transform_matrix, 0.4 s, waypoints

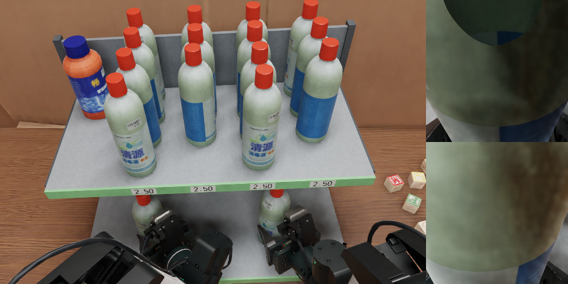R 393 -76 85, 85 49 -19, 50 -87 0, 65. L 375 181 84, 75 62 -24, 63 -77 -2, 66. Camera -9 8 793, 67 6 -74, 4 -100 -5
right matrix: 0.167 0.502 0.849 0.393 0.100 -0.865 0.492 -0.076 0.981 0.002 -0.195 0.085; gripper: 0.065
left matrix: 0.201 0.632 0.748 0.375 0.133 -0.774 0.619 0.181 0.970 -0.025 -0.240 0.084; gripper: 0.066

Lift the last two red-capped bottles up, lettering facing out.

right matrix: 0.170 0.500 0.849 0.388 0.101 -0.866 0.490 -0.079 0.980 0.003 -0.197 0.085; gripper: 0.098
left matrix: 0.189 0.644 0.741 0.372 0.138 -0.765 0.629 0.183 0.972 -0.017 -0.233 0.085; gripper: 0.097
